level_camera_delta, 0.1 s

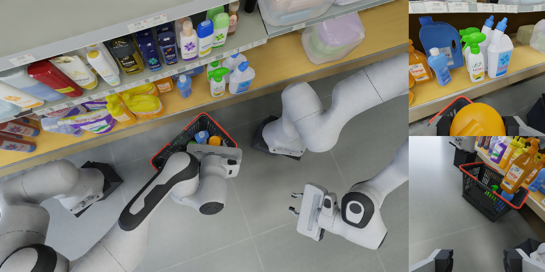R 358 897 -106, -67 67 31, 13 -31 94, 45. L 39 814 128, 7 62 78, 100 1 -10, 45. Camera 1062, 0 98 18, 100 0 0

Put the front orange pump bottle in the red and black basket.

R500500500500500500499 L504560502500499500490
